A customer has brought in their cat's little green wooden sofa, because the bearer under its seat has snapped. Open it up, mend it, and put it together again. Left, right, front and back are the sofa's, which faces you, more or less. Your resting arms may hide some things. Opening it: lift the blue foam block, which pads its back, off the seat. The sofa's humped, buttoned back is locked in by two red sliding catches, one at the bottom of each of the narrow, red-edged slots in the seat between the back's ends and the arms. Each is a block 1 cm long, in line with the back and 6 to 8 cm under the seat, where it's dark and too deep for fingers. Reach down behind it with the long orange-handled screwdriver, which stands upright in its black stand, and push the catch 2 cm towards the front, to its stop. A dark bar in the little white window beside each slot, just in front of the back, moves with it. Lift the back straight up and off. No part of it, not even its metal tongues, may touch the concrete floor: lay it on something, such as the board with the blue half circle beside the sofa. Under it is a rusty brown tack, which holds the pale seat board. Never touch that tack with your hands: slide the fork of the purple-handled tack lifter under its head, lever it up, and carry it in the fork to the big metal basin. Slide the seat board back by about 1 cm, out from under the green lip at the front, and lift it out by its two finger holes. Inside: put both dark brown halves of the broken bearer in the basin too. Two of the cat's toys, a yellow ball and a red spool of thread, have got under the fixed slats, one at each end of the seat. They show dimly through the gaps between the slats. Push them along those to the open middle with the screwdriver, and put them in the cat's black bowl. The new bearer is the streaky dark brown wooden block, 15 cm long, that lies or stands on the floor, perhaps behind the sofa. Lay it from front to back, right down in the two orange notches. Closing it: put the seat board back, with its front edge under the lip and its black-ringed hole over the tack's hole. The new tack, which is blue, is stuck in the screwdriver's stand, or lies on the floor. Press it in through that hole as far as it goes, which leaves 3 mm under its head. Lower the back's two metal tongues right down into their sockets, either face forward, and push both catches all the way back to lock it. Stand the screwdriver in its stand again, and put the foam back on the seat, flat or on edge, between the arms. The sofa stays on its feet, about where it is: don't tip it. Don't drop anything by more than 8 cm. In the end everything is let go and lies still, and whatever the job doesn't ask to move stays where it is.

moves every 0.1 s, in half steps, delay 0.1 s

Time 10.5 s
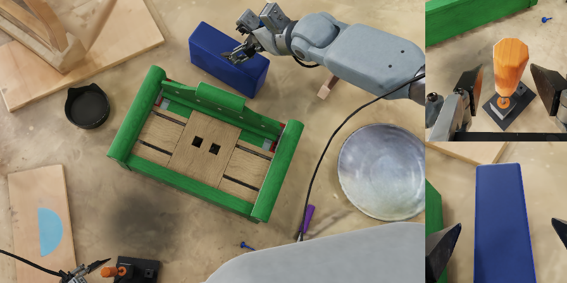C574 R507760394445575538556499583092e602657308 L442756251561563548563499422049e413646151

hold
R515490482494506501500 L500498502500502500460
R529484462488512500500 L500500502500500500460
R551480428480520499500 L500500502500500500472
R560476399472526499500 L500500500500500500488
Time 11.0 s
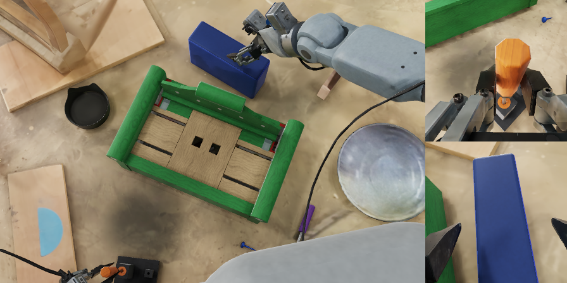C574 R513758389449578537563504578092e609655306 L442756251561563548562499422022e412646151

R567478382468528499500 L500500500500500500488
R566480377467528500500 L500500500500500500488
R568488374467528500500 L500482500
R576494377466530498500 L500464500
